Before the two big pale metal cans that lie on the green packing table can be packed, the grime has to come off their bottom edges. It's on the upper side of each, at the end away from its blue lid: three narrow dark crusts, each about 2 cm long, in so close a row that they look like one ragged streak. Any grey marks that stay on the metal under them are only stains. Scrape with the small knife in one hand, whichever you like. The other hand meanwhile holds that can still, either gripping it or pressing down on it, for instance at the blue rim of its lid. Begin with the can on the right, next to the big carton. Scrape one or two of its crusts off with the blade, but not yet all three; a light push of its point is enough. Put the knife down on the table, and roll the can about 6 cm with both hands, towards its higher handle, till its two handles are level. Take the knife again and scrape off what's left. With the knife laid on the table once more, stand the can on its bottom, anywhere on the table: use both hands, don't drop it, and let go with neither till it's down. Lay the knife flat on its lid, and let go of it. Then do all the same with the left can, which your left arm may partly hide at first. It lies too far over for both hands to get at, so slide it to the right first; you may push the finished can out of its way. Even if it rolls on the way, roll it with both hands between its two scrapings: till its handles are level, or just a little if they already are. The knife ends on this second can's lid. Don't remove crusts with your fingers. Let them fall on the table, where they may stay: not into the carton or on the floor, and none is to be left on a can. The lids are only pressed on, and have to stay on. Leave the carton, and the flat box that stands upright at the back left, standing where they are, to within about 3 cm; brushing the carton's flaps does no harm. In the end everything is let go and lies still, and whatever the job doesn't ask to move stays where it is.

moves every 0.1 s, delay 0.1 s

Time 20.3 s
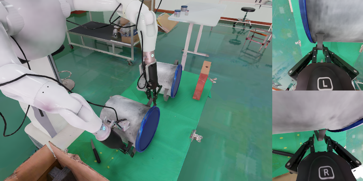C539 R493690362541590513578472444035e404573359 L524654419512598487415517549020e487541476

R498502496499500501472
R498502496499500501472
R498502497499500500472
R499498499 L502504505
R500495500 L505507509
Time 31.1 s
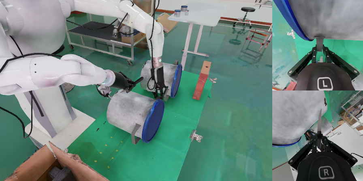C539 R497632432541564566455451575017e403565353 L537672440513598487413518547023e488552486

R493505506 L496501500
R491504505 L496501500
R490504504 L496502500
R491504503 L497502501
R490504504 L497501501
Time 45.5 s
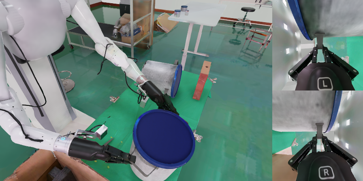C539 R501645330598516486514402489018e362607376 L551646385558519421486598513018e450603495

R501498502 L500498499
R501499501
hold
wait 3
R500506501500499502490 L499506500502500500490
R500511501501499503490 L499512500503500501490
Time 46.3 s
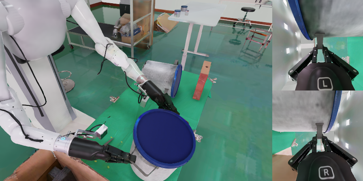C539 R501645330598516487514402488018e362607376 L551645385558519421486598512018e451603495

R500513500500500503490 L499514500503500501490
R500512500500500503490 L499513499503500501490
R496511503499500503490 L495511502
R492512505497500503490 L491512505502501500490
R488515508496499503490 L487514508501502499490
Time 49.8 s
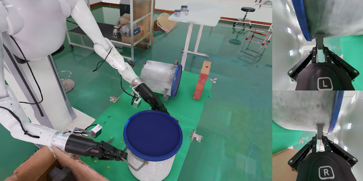C539 R492655338597521486521402498020e353609383 L541654392555515418492599513022e448605496

R495514502 L496516504503500502490
R495514502 L496516504503500502490
R495514502 L496516504503500501490
R495514502 L496516504503500501490
R495513502 L496516504503500502490
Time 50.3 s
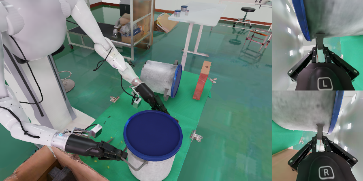C539 R492655338597521486521402498020e353609383 L541654392555515418493599513022e449604496

R495513502 L496515504503500502490
R495513502 L496515504503500502490
R495513502 L496515504
R495513502 L496515504
R495513502 L496515504
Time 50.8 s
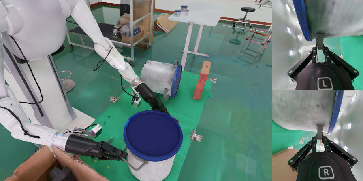C539 R492655338597521486521402498020e353609383 L541654392555515418492599513022e448604497

R496510502500500502531 L497512503503500501529
R497508501500500502531 L497510503503500501529
R496504499500500502526 L498505504502500501523
R495502495500501502508 L503499507501499500507
R479502496 L495500520
R465501499 L486502531
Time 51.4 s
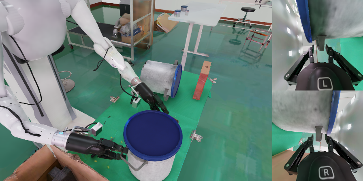C539 R491653341597521488521402498049e351608381 L539653392554516418492599513050e447605502

R463507501506500507495 L491503546505499503530
R466513502512499512495 L499499553507498506530
R475514501510497514500 L510497556509498505520
R480518498510497515500 L513499553509499506505
R485514497510497514500e501451440 L516497553509498507500
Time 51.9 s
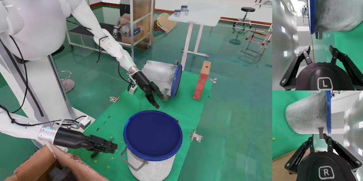C539 R479655347594535498534408480045e336597368 L535649412553526419483597519080e444599527

R486512495510497514500 L517497553510498507500
R486513495510498514500 L517496551510498506500
R487511494508498513500 L518494552509498505500
R486513500508500512500 L516494550509498506500
R485516504508501513500 L516493548509497505500
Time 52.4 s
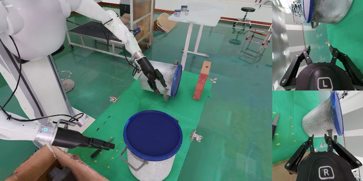C539 R474661353582555514556426463045e343575344 L540646435549544424468590531080e456575547

R484519508507500513500 L516492547509497505500
R486516506505500512500 L515493547509496505500
R485518508506501513500 L516490546509497504500
R487518511506501512500 L514491544509497504500
R487520510505502512500e522491496 L516491545510496504500
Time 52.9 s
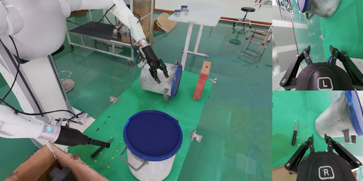C539 R465670362567570524571449452045e355563337 L544642455545559433455580541080e463551553

R486523511505502513500 L514491544510496504500
R485524512505501512500 L514489544511496502500
R486523513506503512500 L514490544511495503500
R482529516506505515500 L514489553514494503500
R481533518506505517500 L516488564517490505500
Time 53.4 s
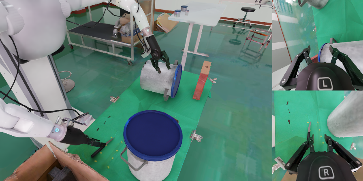C539 R456682371550581532578475443045e367560336 L547638475542575449443566548080e463539555

R485528515505504513500 L517492570519489505500
R490521511504503509500 L517495569519490504500
R494512503502502505500 L515502566519489505500
R499505499 L514506565518488506500
R502502495 L513512562518489507500
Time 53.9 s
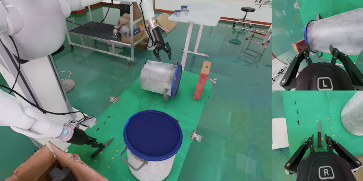C539 R450692379535586537579494439045e378562339 L553639514538592489424538553080e470536548

R501502494 L512517563518488507500
R501502494 L510518557517490506500
R501502494 L508518553516490505500
R501502494 L506514539512492504500
R500502496 L505510527508495503500
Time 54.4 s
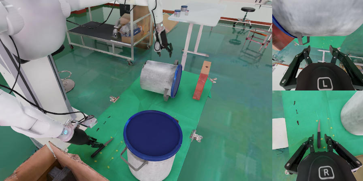C539 R450693378536586536578493438045e378562339 L557647540528594520413516546080e481537533

L503505514504497501500
L501501504
L502499502
L502499503
L502499503
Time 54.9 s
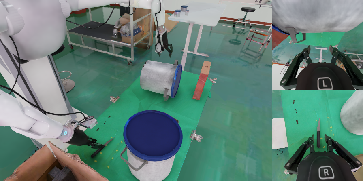C539 R450693378536586536578493438045e378562339 L558649544525593526411511544080e484539527

L502499503
L502500501
hold
hold
hold
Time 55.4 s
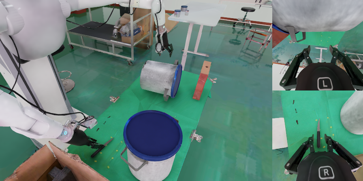C539 R450693378536586536578493438045e379564340 L558648545525593526411512544080e484539526

hold
R502509502
R504518503
R503520508
R502517510
R502514509
R502512508
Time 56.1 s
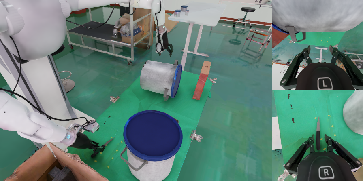C539 R452701378536586535578492437045e380569343 L558648545525593526411512544080e484539526

R501508506500500500487
R500505505500500500487
R501502503501500500460
R501501502501500500466
R500500503501500500479
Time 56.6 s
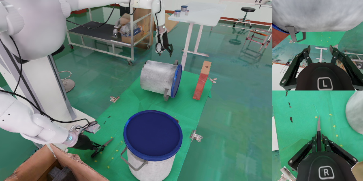C539 R452704378537586535577492437019e381573345 L558648545525593526411512544080e484539526

R499499504500499501484
R499499503500500501484
R501500503500499500484
R502484501
R501469502
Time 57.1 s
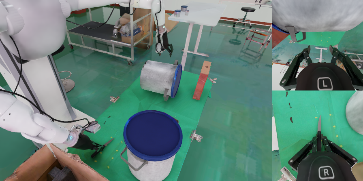C539 R452703380536586535578493437017e381570344 L558648545525593526411512544080e484539526

R509453493500504501490
R513444488500507502490
R518437489500506501490
R519436489500507502490
R518435490500507503490
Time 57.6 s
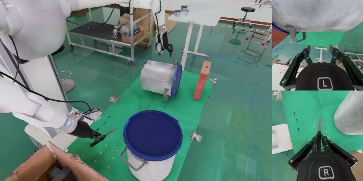C539 R457677379536587534571498430017e384548338 L558648545525593526411512544080e484539526

R518434492501507503490
R517435494501507503490e500456503
R517435494501507503490e499460505
R525439491500508502490
R532442489499511501490
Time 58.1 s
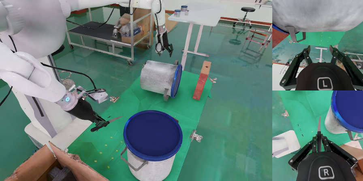C539 R466644375535588532560505420017e387525340 L558648545525593526411512544080e484539526

R544457487498512499490
R554471483497513499490
R558490483496513498490
R561502484495512497490
R555510485495511497490
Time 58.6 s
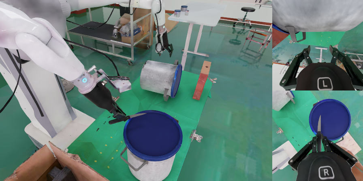C539 R496629366545588517537499407017e401516350 L558648545525593526411512544080e484539526

R552510487496510497490e533520521
R539509491497508498490e525520516
R526508494497505499490
R511505498
R503501500
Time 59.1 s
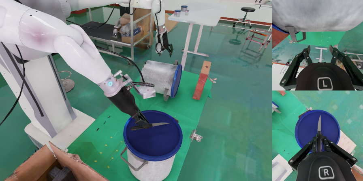C539 R513632361550586507525493403017e413523358 L558648545525593526411512544080e484539526

hold
R500500498
R500500498
R499500498
hold
hold
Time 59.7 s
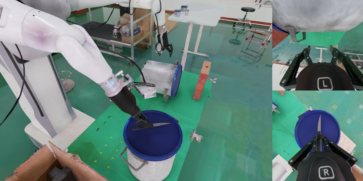C539 R514632361550587506525493403017e414523359 L558648545525593526411512544080e484539526

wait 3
R500508499
R499516499
R497519499
R498515499
R499511499
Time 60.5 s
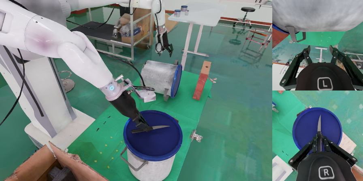C539 R514637361550587506525493403017e414526358 L558648545525593526411512544080e484539526

R499509499e497510495
R499507499e497509495
R498506501
R499504500501501500528
R500502500501501500528
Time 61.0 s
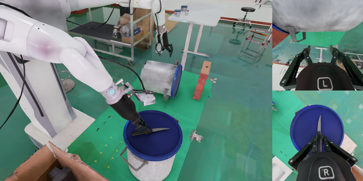C539 R513640361550586506525493403019e414529357 L558648545525593526411512544080e484539526

R499502500500500500523
R499501501500500500507
R497487500
R496472498
R494471498
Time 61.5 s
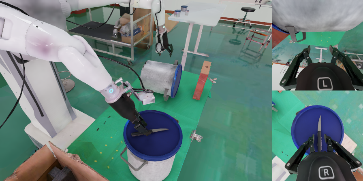C539 R513637361550586506524493403044e413528357 L558648545525593526411512544080e484539526

R490477499
R492489499e491495493
R497496498e496502495
R498502501
R498503501
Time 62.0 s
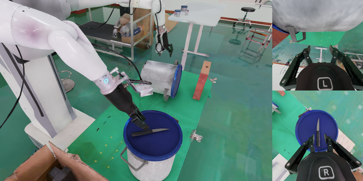C539 R511629360551586506524492403044e410522355 L558648545525593526411512544080e484539526

R498502501
R498502501
hold
hold
hold
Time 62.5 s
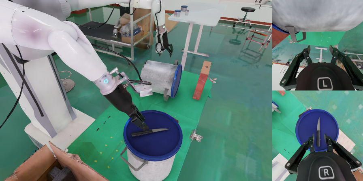C539 R510629360550586506524493403044e409522354 L558648545525593526411512544080e484540527

hold
R496501494503504499488 L500517499499501499500
R493502488505509499488 L500534498499501498500
R489502479507514498492 L498543499499501497500
R488501478509516497500 L500544497499502497500
R485502470510518497500 L496532494500501500500
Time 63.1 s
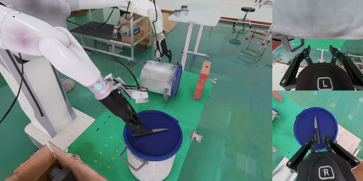C539 R507631356552585506509502400033e404522350 L559662543529593524412516545080e483545528

R482504469511520498500 L493520486500499502500
R479506468512521498500 L494509480499499502500
R479507468513520498500e471512482 L492503483499498503500
R500500500500500500500 L500500500500500500500
R500500500500500500500 L500500500500500500500
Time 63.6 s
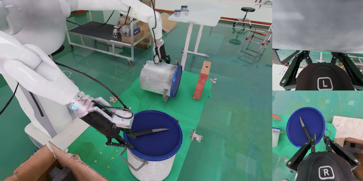C539 R498634342556582504478520404033e392525342 L556669539527593525411514544080e484550525

R502497501503503499500 L497500505
R496501491501503500500 L498501500
hold
hold
hold
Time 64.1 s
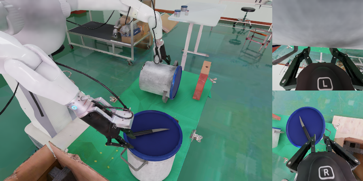C539 R498633342557582504477521405033e392525342 L556669540526593525411513543080e483550525

hold
R498501496503504500500 L499500496495503500500
R496503491505507499500 L500499492490506499500
R493506484507511499500 L501496496489505498500
R492507482508513500500 L501496495490504499500
R492509479509514499500 L498498491494501501500
R491513478510514498500 L494500488498498502500
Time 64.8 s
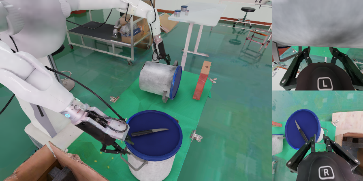C539 R496636336558581504463531413033e389528340 L556668536529595508415521549080e480549533

R491517479509514498500 L491501483500498504500
R493518483508513498500 L488502480502498506500
R495518492507511498500 L485501474502497506500
R496517497506509499500 L483501468501497506500
R497514501504506499500 L482500464499499506500
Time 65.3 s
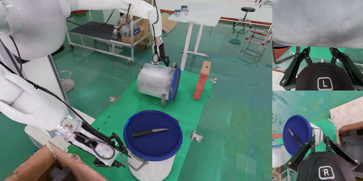C539 R493644329561579502446544428033e384535337 L551669528521597511411514544080e483548526

R497511500503506499500 L482500463497499506500
R497506499502503500500 L483500464496500506500
R499502498 L483500463495500505500
L483500461495500504500
L483500460496500505500
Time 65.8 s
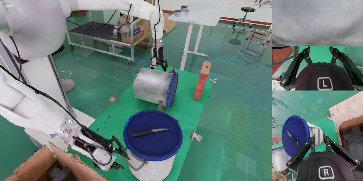C539 R492647329562578502442547433033e384537337 L543669512511599507409507541080e486548519

L484500460495501505500
L484500460493501505500
L486500466492500504500
L488500472493500503500
L492500484496500502500
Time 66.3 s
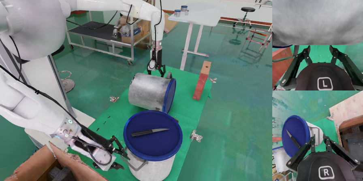C539 R492647329562579502442547433033e384537337 L536669494504600498409505541080e487549514

L496499494
hold
hold
hold
R507509500
R514518500
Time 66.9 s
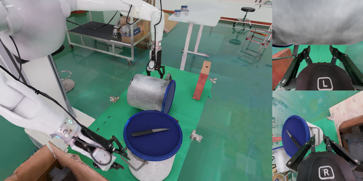C539 R492648328562578502442547433033e385538337 L534669492503600495409505541080e487549514

R515520505
R513518506
R512515504
R511514504
R507508505500500500467 L497500491
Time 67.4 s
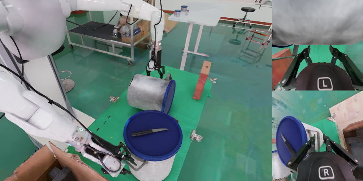C539 R499656328562578501442547433033e391547340 L534669492503600495409504541080e487549514

R503503505501500500467 L494500483499500501500
R501500501500500500479 L493501478499502502500
R501499499500500500491 L492501477500502502500
R501497498500500500490 L493500475502504501500
R501495497500500500490 L495500476503505500500
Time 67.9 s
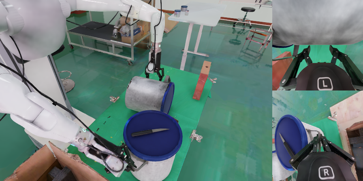C539 R500658329562579502442547434011e393549341 L531669484501600496409502541080e488549510

R500495492499501499490 L495501477502506500500
R501495488497501497491 L495501478501507500500
R501495481496501497490 L494501478500507500500
R500495475495502497490 L493501477500507501500
R499495473496503496491 L493501477500507501500
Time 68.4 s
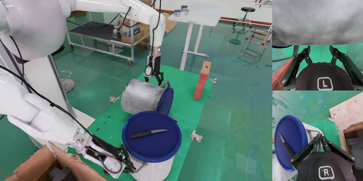C539 R499658327563578500443546432011e391549341 L529669473500600498414501550080e489549502

R499495473496502496491 L492500477499506501500
R499496474496502497491 L492500478499506501500
R499496474496503497491 L491501477499507500500
R499496475496503497491 L491501477499507500500
R498497475496502497491 L492501479500506500500
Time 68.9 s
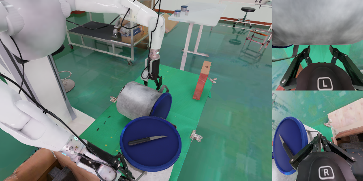C539 R498657317566575494444545431010e387552339 L526669463499600497420501559080e489549495

R499498480497502498491 L493501483500505500500
R499500485 L493501486500505500500
R500500491 L496501493
R499500494 L499501497
R500500497
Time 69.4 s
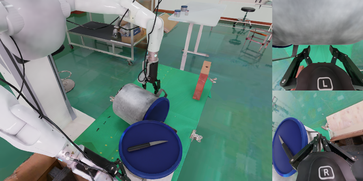C539 R498657311568573491444544430010e386554339 L523669456499600496424501565080e489550492

R500500497
R499500497
R499500497
R499500497
R499500497
R499500498
R500500498500500500518 L503494504
R500500499500500500518 L507488507
R499498501500500500514 L510481505499500497472
